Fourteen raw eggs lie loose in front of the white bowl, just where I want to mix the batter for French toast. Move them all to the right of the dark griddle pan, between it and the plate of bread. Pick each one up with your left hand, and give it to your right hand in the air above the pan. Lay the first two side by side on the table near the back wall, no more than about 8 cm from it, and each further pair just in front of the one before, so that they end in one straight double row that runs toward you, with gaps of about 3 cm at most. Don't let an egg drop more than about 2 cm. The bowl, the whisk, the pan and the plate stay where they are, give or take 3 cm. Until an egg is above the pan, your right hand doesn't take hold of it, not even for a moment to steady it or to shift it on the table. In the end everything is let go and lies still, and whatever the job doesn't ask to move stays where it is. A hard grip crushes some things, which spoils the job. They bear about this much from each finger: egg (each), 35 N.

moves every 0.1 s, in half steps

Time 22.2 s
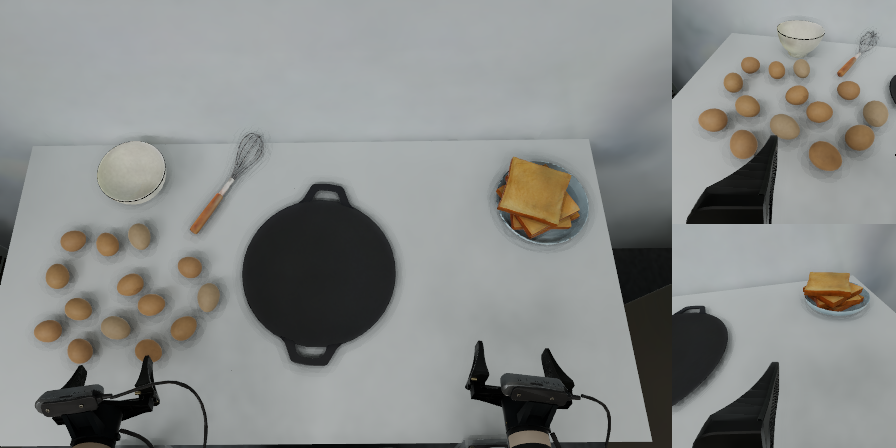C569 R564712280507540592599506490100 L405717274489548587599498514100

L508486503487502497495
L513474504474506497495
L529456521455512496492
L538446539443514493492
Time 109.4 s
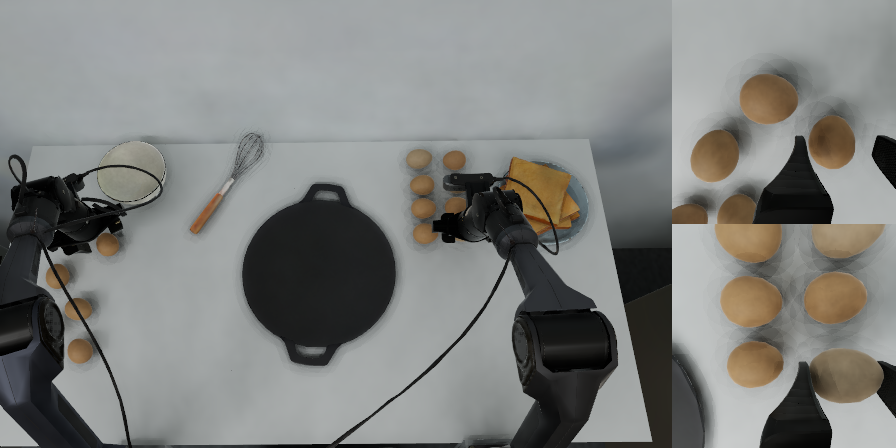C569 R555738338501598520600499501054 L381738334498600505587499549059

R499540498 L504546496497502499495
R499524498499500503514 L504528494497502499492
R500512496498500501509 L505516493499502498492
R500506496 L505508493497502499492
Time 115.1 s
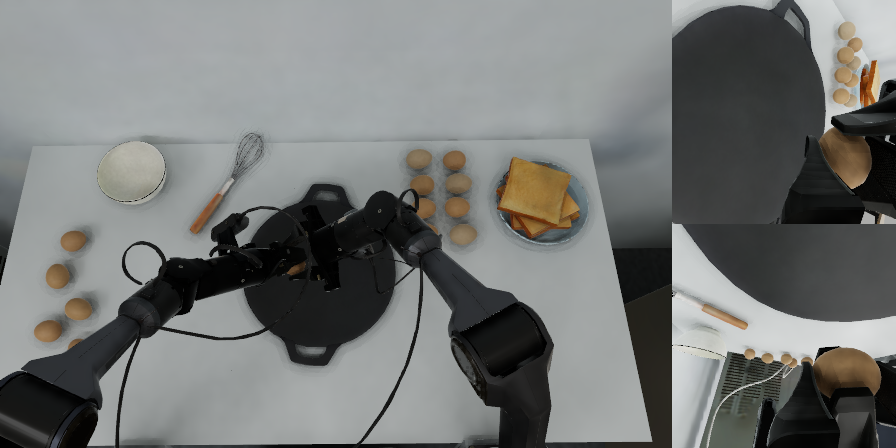C569 R473719316428568489529515405050 L476719319567564537566425509044

R501504497 L499498498500500500519
R502502499 L499498498500500500512
hold
R501494502
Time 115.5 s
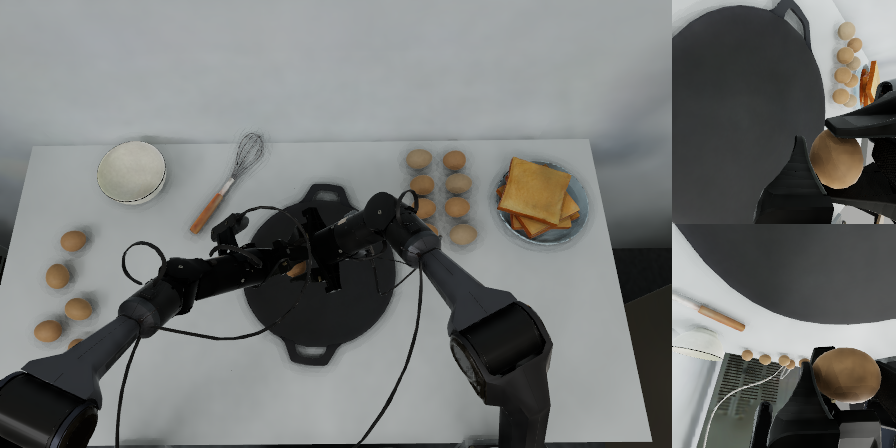C569 R473720316428568488530515406050 L476718319567564538566425509059

R500494500
R498496501
R513504509 L477480485
R528514515497502499500 L453460474
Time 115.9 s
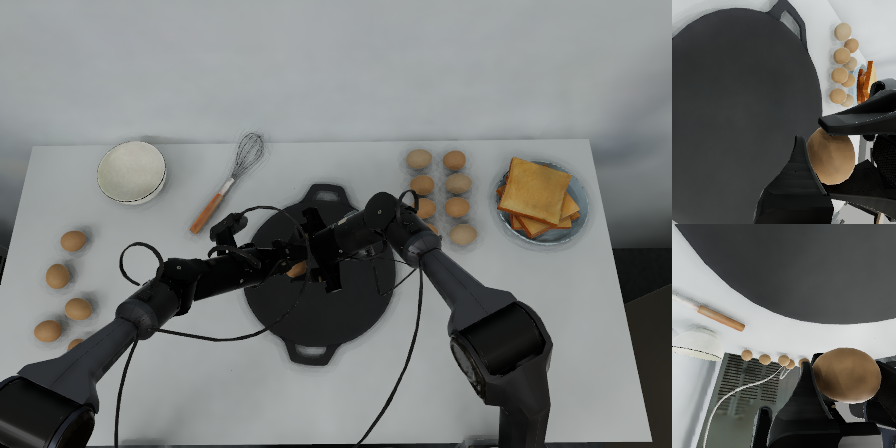C569 R474720316428568488530515406050 L475716319568563538565425508059

R560518521511496490500 L405464453500492504500
R588522523526492480500 L364480443498482510500
R607518518545476469500 L338500436496478520500
R616508518561464461500 L328510434496478527500
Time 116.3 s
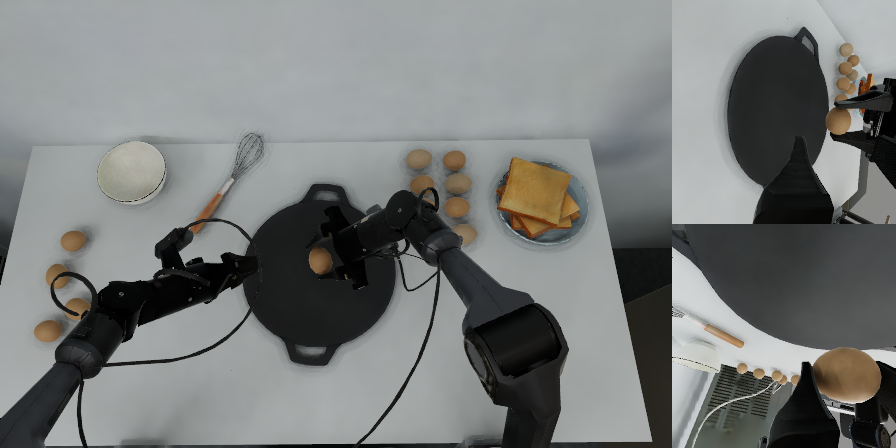C569 R487723319436577492538522410050 L453710311560566545568428514059

R614502521567454455500 L326518433493478535500
R611500521566450453500 L325524431488476539500
R608502520563446451500 L325528431479474544500
R606500521560444450500 L324532429474472547500
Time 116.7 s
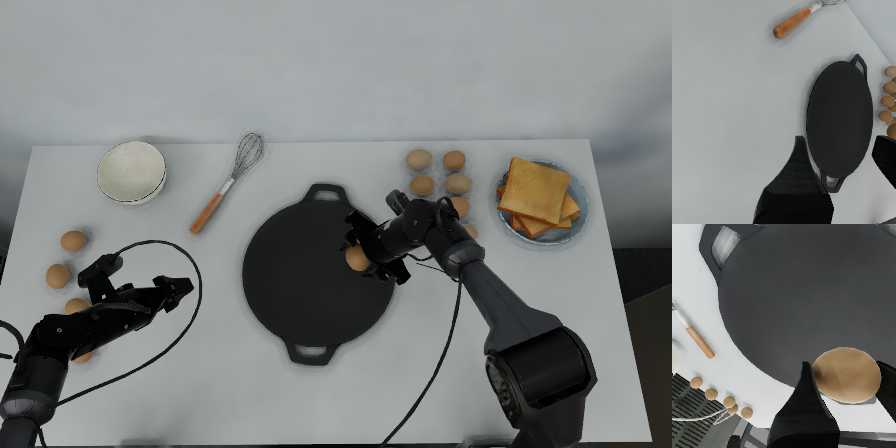C569 R502724320454589502564535432050 L428711302541577549578442525059

R607500522555442448500 L326536428463472547500
R609498521551440445500 L324538429456470547500
R614500521546438444500 L326540433446472540500
R616502522543438443500 L324546434439470535500
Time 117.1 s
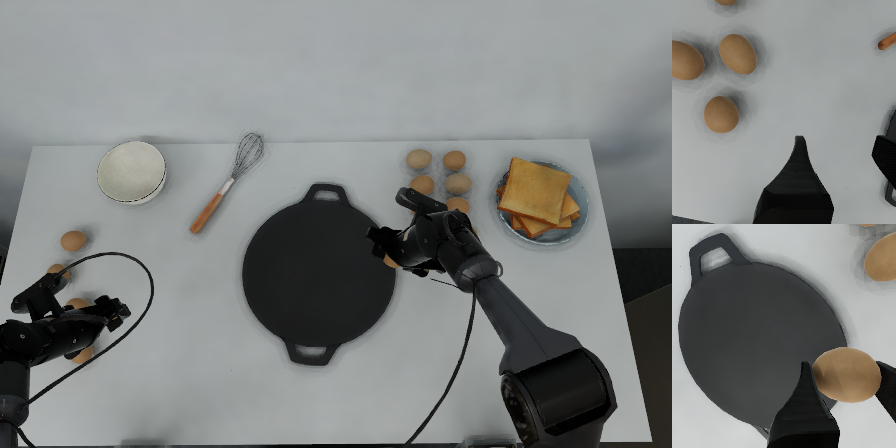C569 R521725321480597515593523470050 L397717290510595531582474551059

R612506522534442447500 L348560442437476522500
R606510523527448451500 L374568449440482514500
R572522520518464464500 L423568467456492506500
R539532516512476479500 L459566480471498501500
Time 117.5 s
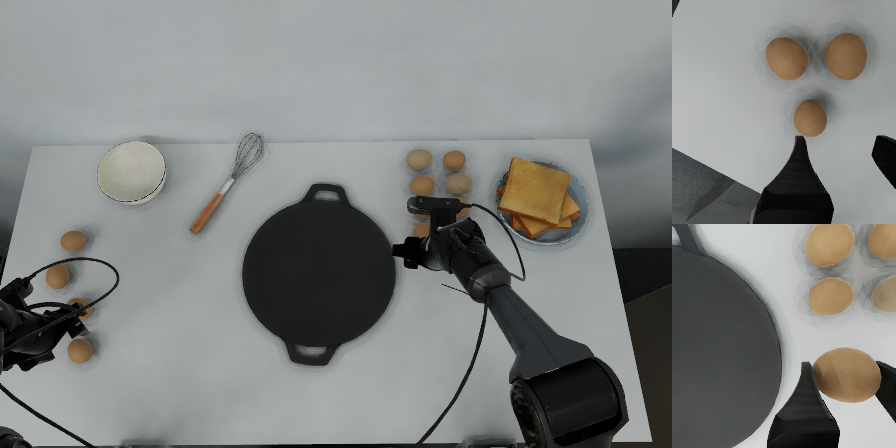C569 R536728323498597523600503496050 L379727283501600503579497562059

R516522514508486489500 L484544490487500500500
R505512511506492495500 L490524498
R503504510505494497500 L491512500
R503502510505496497500 L493510499
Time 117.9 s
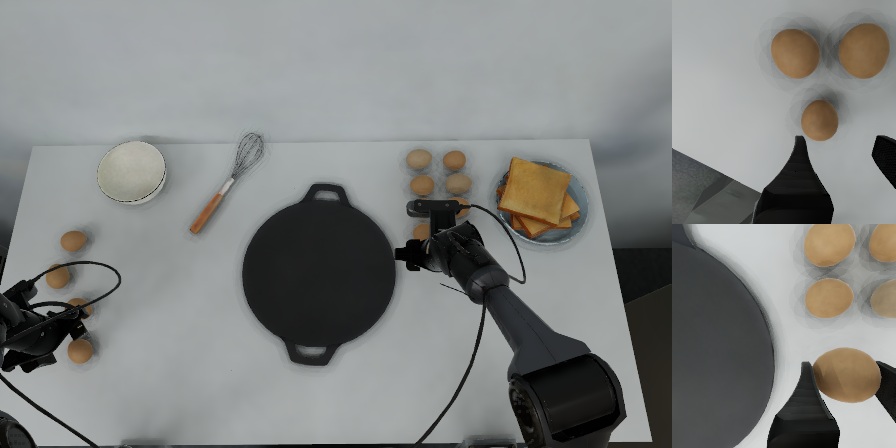C569 R536730323500597524600500499050 L378730283502600499579499562059

R503502510505496497500 L495510498
R503502510505496497500 L493510499
R502500508 L495508498
R500500504 L496506497
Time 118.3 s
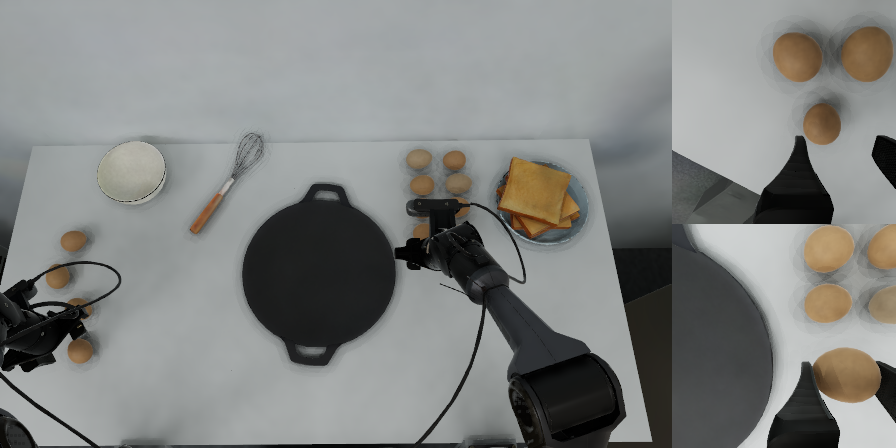C569 R537730324500597526600499500050 L377730283501600499579500562059

L499504498
hold
hold
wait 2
R501520497487502502500 L502520499
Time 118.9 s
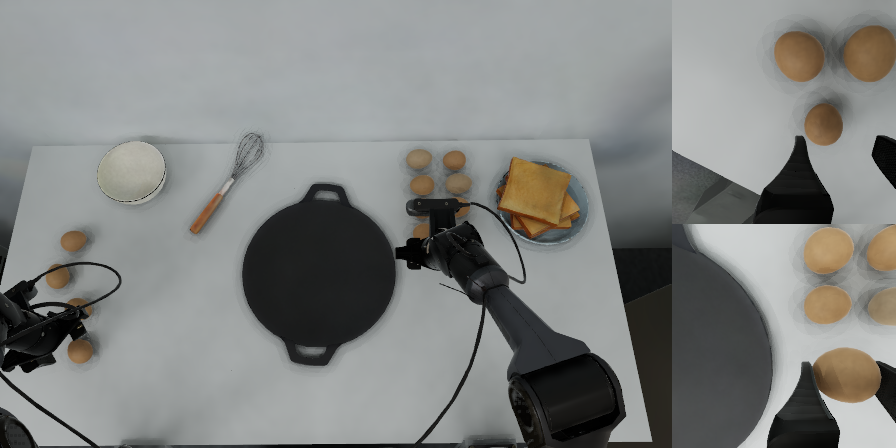C569 R537731324501597526600499501050 L377731282501600499579500562059

R502540495476502501500 L501540497500498500500
R500554496476500501500 L502554499
R498558496483502502500 L501558502
R497548499492502502500 L499546503500498500495
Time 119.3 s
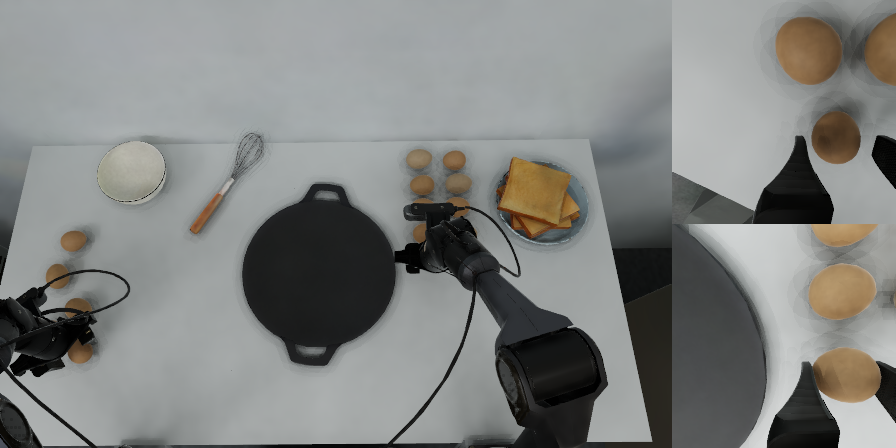C569 R538739323502599515600498501050 L377739282501600498578500562059

R497538504 L500536504500500500495
R497520504500502504514 L500520504502500499492
R498510501499502503509 L500510504502500499492
R499506498 L502502504502500499492
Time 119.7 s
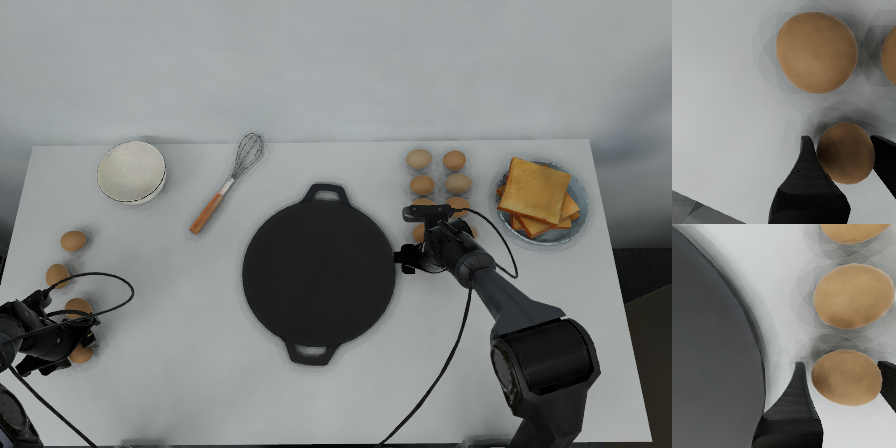C569 R537743324501599515600498502060 L377743282501600498578501563049

R498504496 L504500503500500500492
R498502496 L504500503500500500492
L504500503502500499492
L501500502502500499492
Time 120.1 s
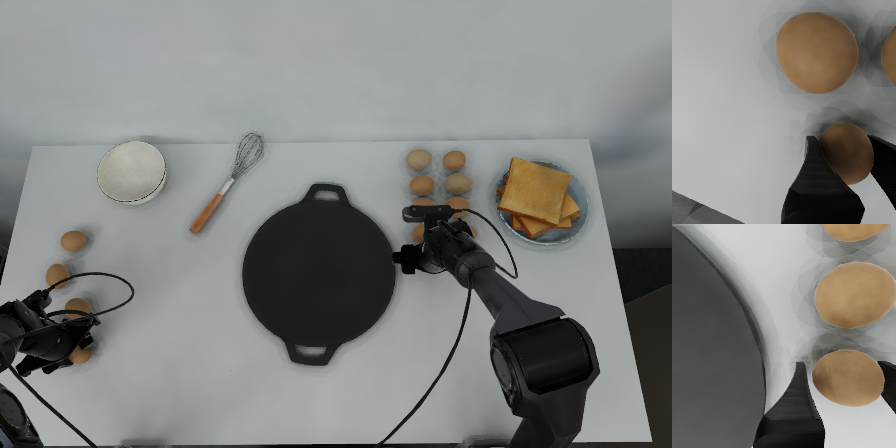C569 R537744324501599515600499501059 L377743282501600498578501563041

L501500502500500500495
L503500501500500500495
R501468497 L503466501503500501506
R501434497 L503432501
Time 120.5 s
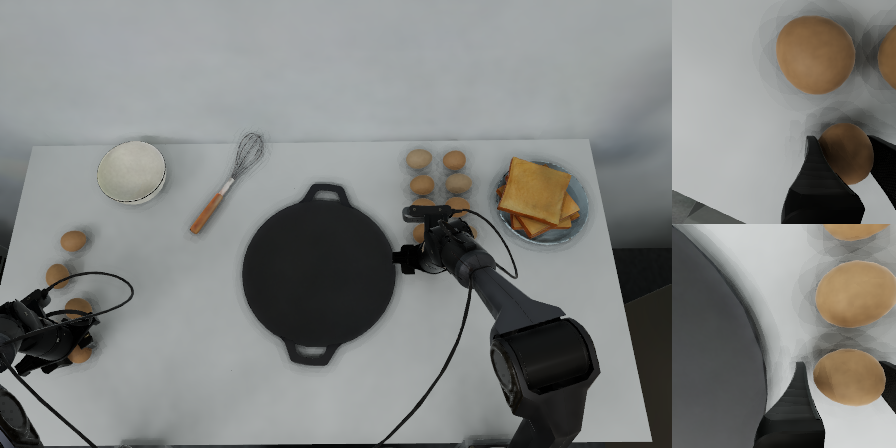C569 R537743323501599514600499501059 L377741282501600499578500563040

R475396499507514514500 L547406519521514503500
R447372502514528529500 L592396537537526502500
R422382501508546543500 L637416555546532488500
R407398497499558552500 L663442557545534473500
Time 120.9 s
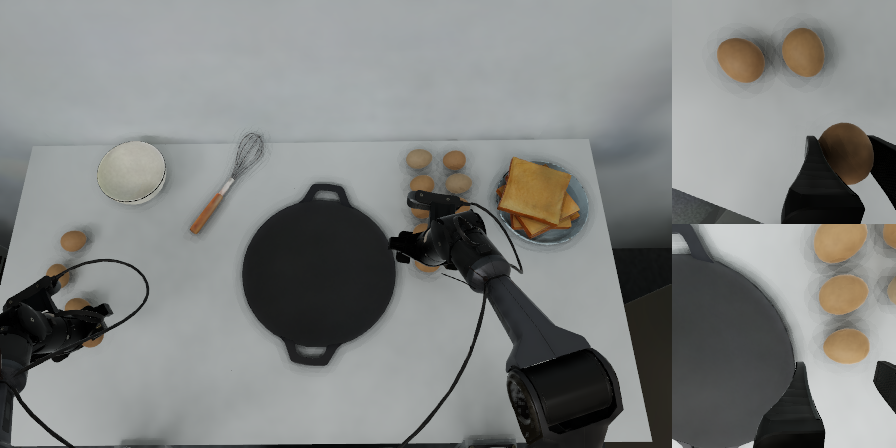C569 R530726323489598517598514484059 L391727288503598518585488552041

R400418492486562556500 L675460560538532461500
R399426490478562558500 L679466563536530455500
R399434490468560556500 L677470568530528453500
R401438489463558556500 L678472570525526452500
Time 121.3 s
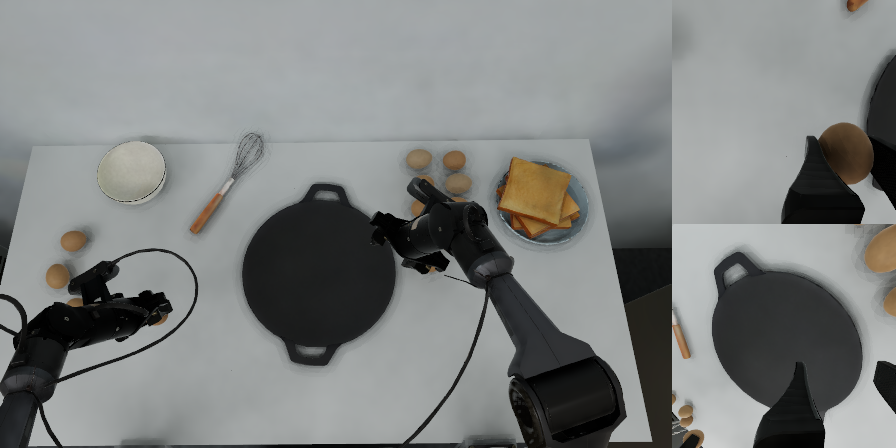C569 R515716322465593513578537449059 L421723298531590531585459532041

R397446487455554554500 L678476570519522453500
R394454486450550552500 L677476572515520454500
R389462484442544549505 L674472576514516457500
R384466482439540548505 L674472576513516460500
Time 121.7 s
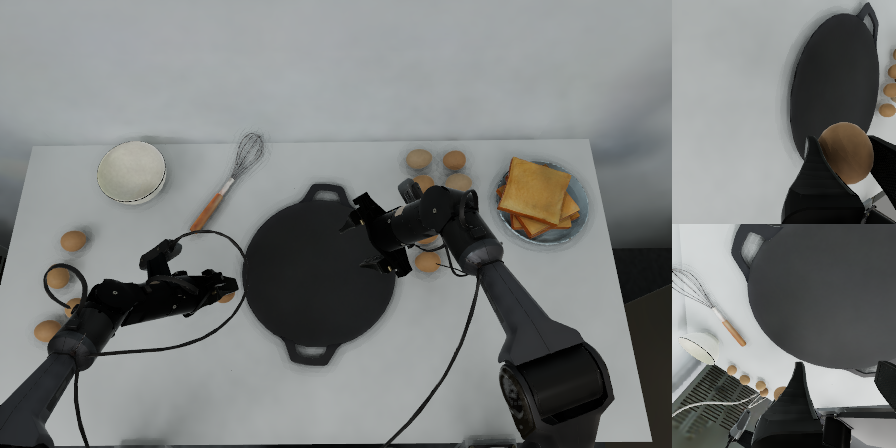C569 R499710321443582503547536420062 L449722308556577531575437520041

R387480480437532540500 L660472570513514467500
R391492479439524535500 L645474562513512473500
R412506481455514522500 L614474550511510481500
R432516485473508513500 L591476539511512486500
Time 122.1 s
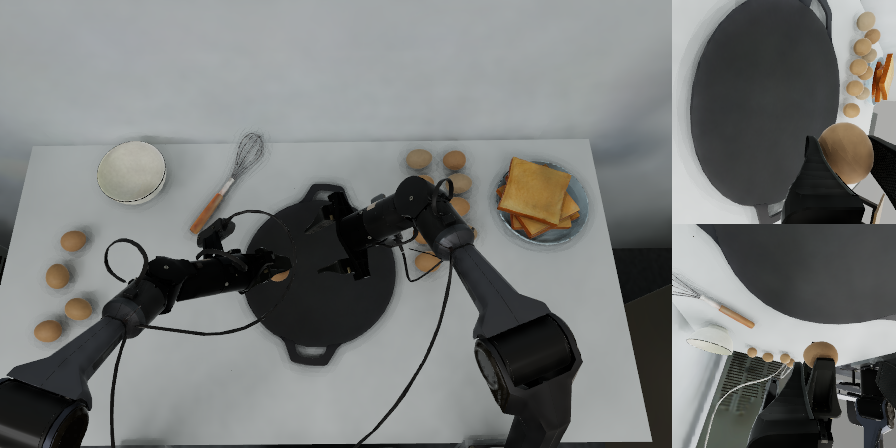C569 R485711319430571491531518407063 L469721316566568531568428514041

R459510489487502506500 L554478527509508491500
R478500496 L528482515506506495500
R488492499 L513484509505502497500
R492490502 L510484506
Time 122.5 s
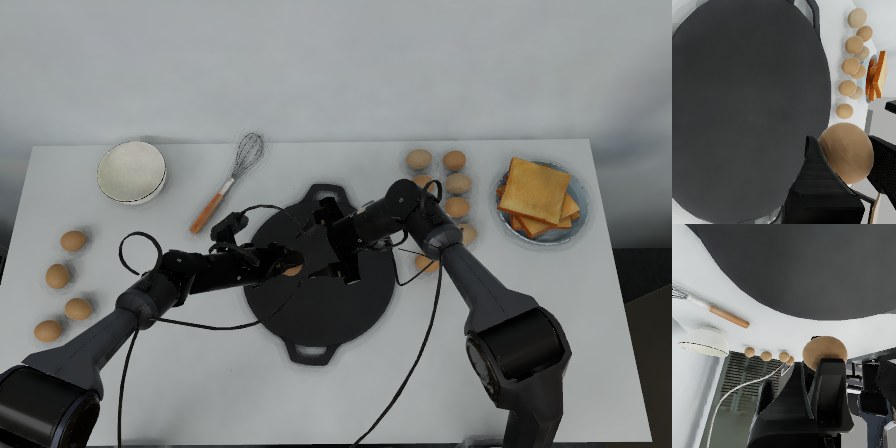C569 R481713318429569487530514406063 L475720318568566530567426511041

R492490502 L510484506
R494492501 L508484507
R495496498 L507486505
L506488504
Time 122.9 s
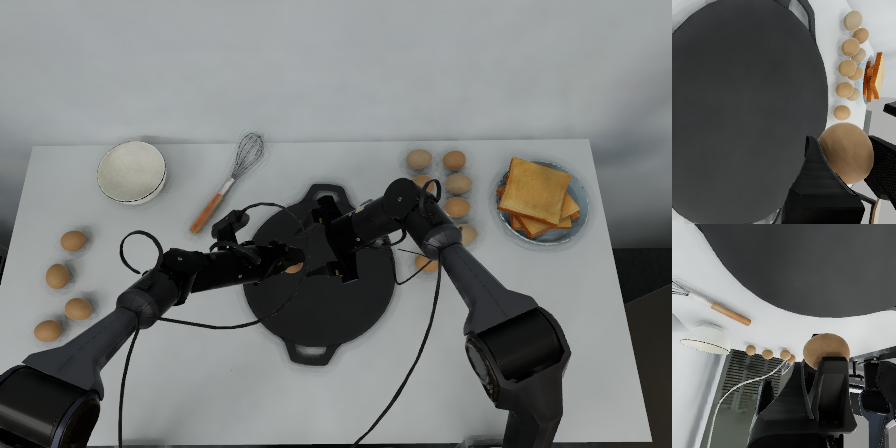C569 R480712318428568488530514406063 L476719319569566531566426510041

L504492500
L504494498
L501498497
hold
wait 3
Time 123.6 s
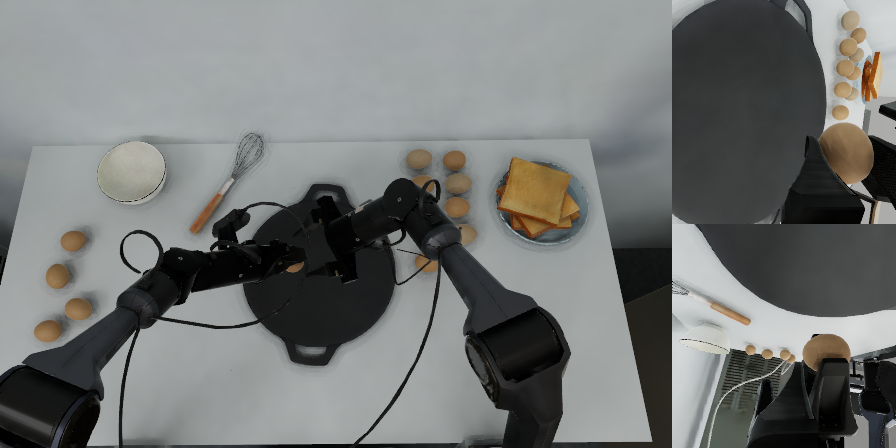C569 R480712318428568488530514406063 L476719319569565531566426509041

hold
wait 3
R491508500
R479520499
R470528499
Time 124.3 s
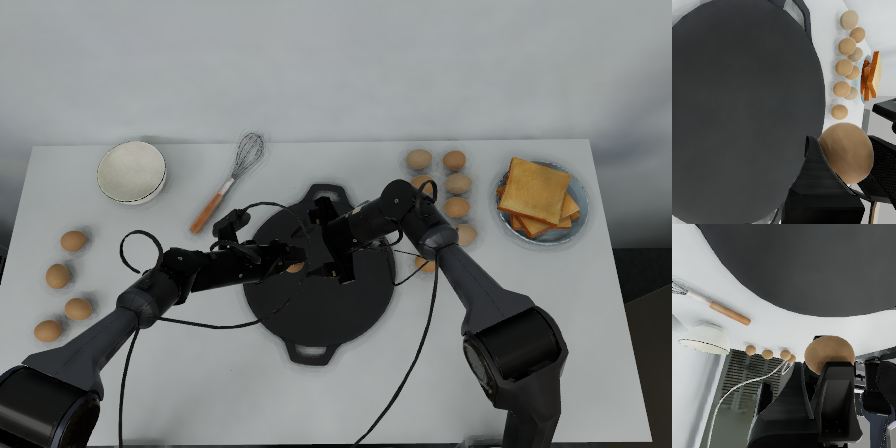C569 R478714318428568488530514406063 L476718319569565531566425509041

R468534498
R472530498500500500495
R475524499502500499495
R485516501502500499492
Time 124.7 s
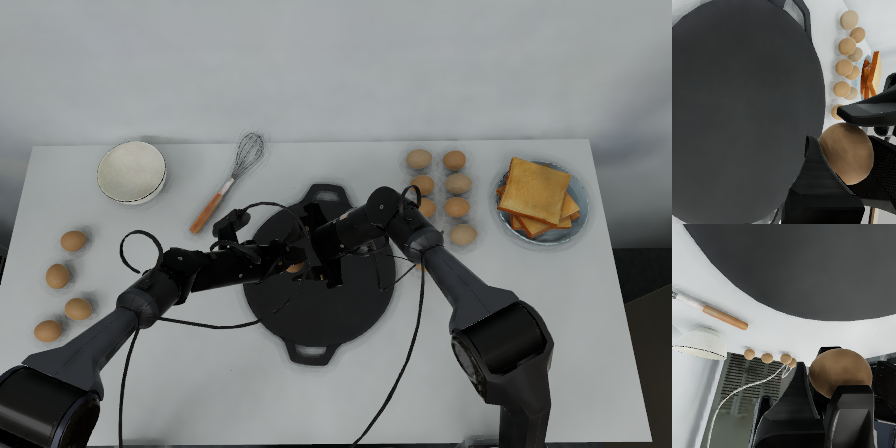C569 R474718317428568488529514405058 L476718319569565531566425509041

R494510501502500499492
R498504501501500502492
R499502503501500502492
R500504500500500500492
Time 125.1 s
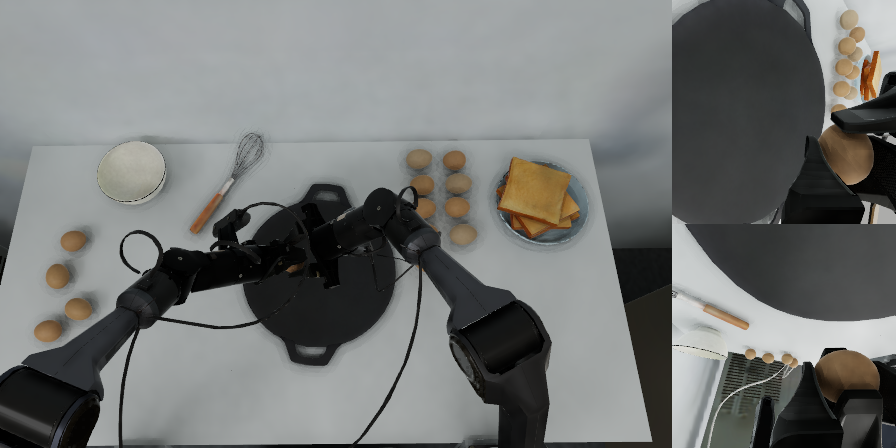C569 R473718317428568488529514405047 L476718319569565531566425509041

R502504499500498500492
R502504499500498500495
R502504499500498500495
R502504499500498500506 L500500500500500500519
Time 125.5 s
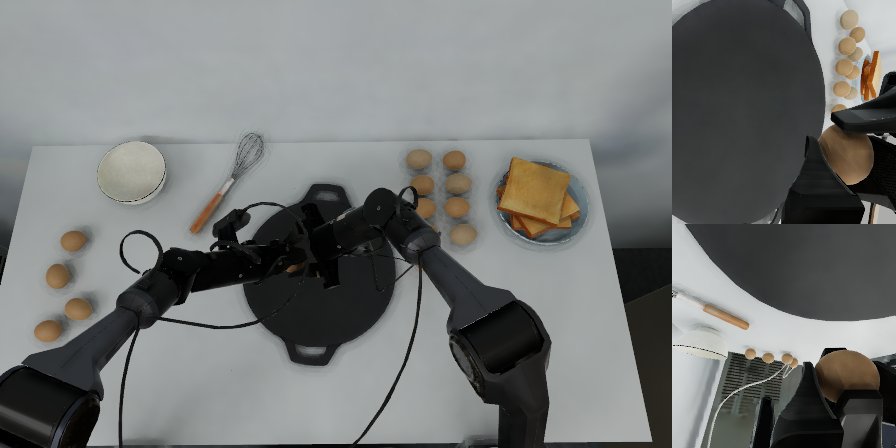C569 R473718317428568488529514405047 L476718319569565531566425509041

R502504499 L500500500500500500519
L500500500500500500512
hold
R502496499
R499496498
R499496498
R514506506 L477480489
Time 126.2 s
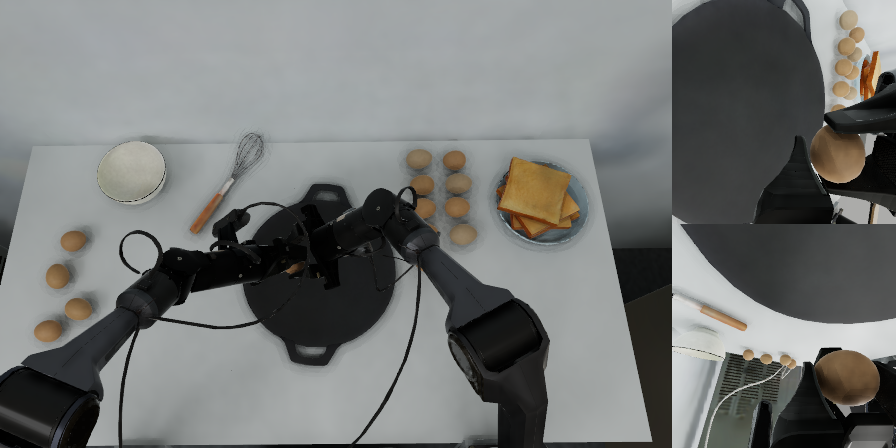C569 R473719317428568487530514406047 L476718319569565531566425509059

R531516513499502498500 L453460479
R572520518511500490500 L403460470496486504500
R607522518524496481500 L360474467492472506500
R635516515546480470500 L332494468484460513500
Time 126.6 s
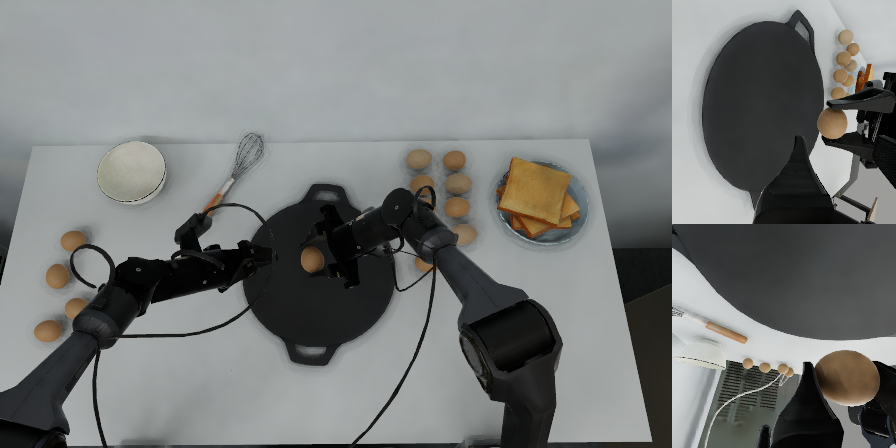C569 R484723319432572490532517407047 L460711315566566537565426516059

R647506521562468462500 L321506469478458518500
R645500521570456456500 L319514470471456523500
R641500519569450454500 L317518469466454526500
R636502517564446450500 L318524466461450529500
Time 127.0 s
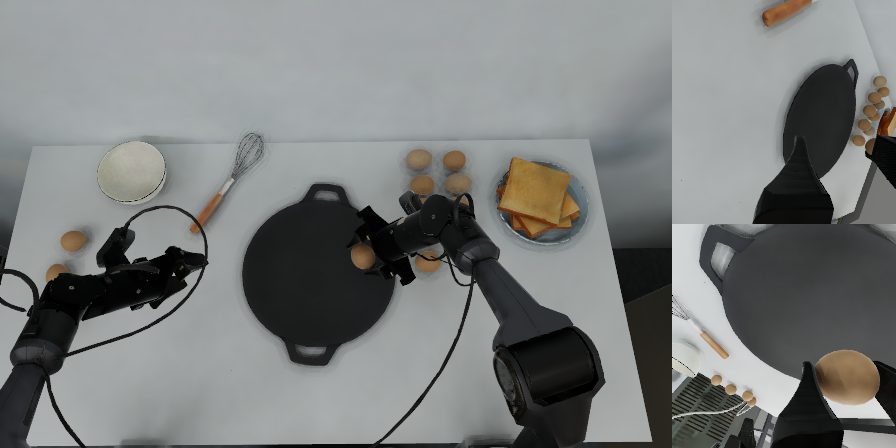C569 R507723320450586502558536427047 L430712311547578541565438543059

R633502516561442447500 L316524467458448532500
R634502518555440445500 L314524472454448534500
R636500517553438445500 L310526474453448535500
R643502518547438441500 L312538473448448535500
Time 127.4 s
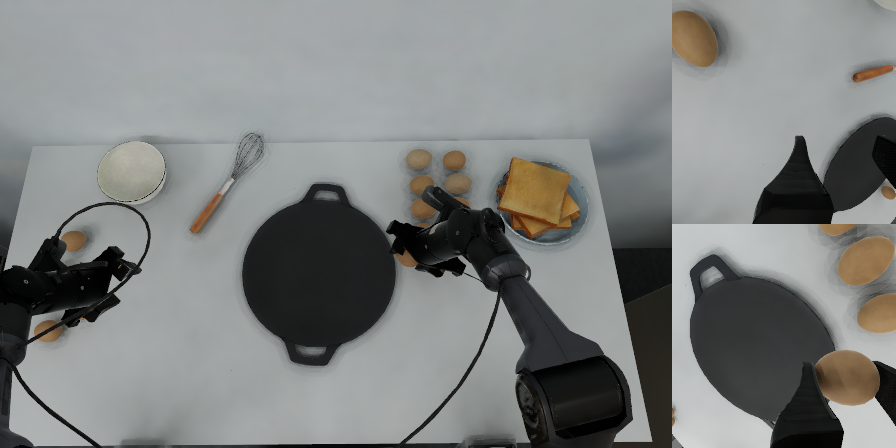C569 R527724321472595514587531461047 L401716306522593530557463573059

R648504520540436437500 L316546471445448534500
R644512520529442441500 L340558475449456528500
R637518519520448445500 L361564478453462521500
R592530514513464462500 L412566486467478514500
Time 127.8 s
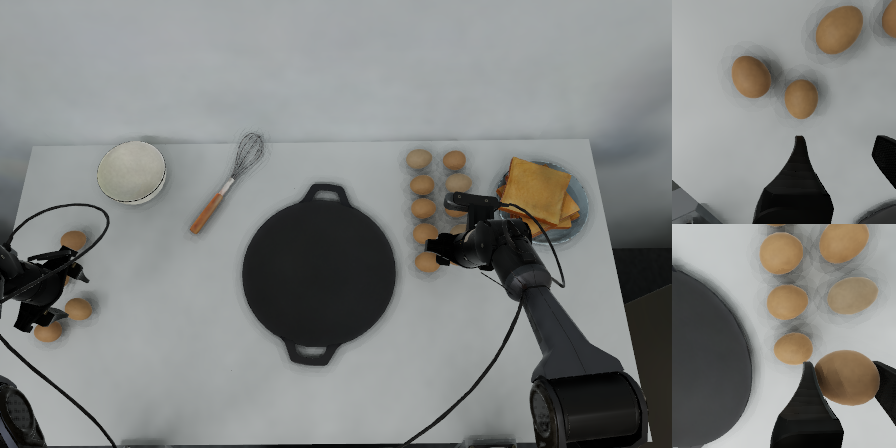C569 R549727323495598522599507492047 L377725303504600506541493591059

R553538512508476476500 L451564491478488509500
R523530511505488488500 L477542498489496505500
R509520509504494494500 L484522504496498504500
R504508509504496496500 L487508506
